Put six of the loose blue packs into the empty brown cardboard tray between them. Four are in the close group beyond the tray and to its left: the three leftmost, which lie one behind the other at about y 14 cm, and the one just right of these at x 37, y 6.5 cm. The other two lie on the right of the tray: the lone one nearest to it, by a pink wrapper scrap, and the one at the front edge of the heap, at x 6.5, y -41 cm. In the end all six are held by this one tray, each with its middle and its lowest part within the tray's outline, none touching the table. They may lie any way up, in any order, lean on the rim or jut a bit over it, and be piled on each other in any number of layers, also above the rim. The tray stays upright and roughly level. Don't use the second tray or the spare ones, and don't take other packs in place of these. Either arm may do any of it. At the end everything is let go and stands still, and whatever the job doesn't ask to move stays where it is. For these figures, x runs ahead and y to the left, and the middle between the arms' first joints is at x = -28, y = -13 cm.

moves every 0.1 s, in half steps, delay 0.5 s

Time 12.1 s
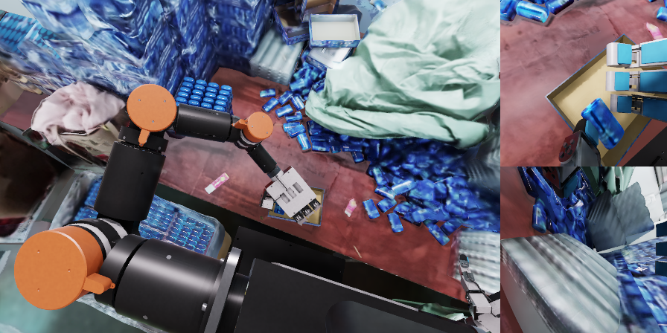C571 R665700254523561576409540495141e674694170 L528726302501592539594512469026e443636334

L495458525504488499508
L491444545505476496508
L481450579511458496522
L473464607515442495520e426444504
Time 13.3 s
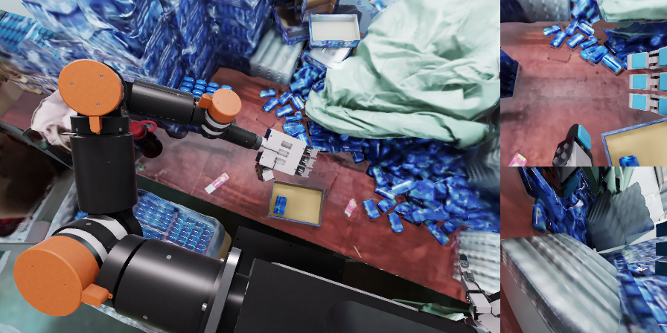C571 R665700254523561576409540495141e674694170 L518708338476584549594508534092e425614335

L526546576529458499500
L534550556527466498500e602572491
L529538533518478498500e589538483
L520522517513490500500
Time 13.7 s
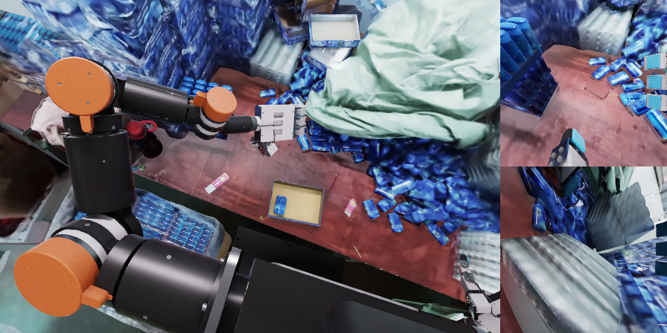C571 R665700254523561576409540495141e674694170 L513707365453572552572497569123e427616334

L507512508504494501500
L502506499
hold
hold
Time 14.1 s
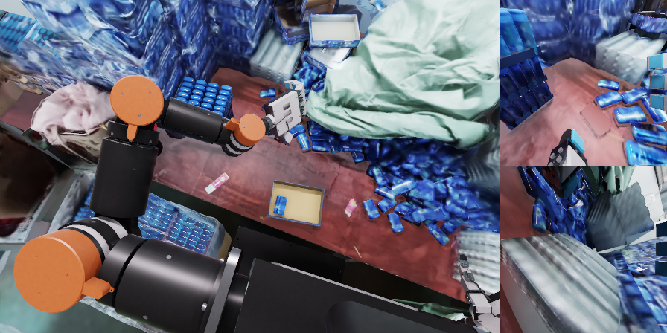C571 R665700254523561576409540495141e674694170 L518715378441563550552483583125e440628335

hold
L502508508500506500500
L505516515502512499500
L502524514502510499500
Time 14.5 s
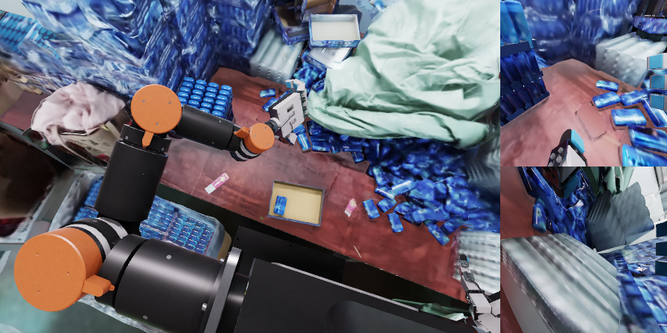C571 R665700254523561576409540495141e674694170 L520717379439561550549480585126e446632333

L500530508e506514498
L499526503e511508496
L500520500
L500516500
L499514498
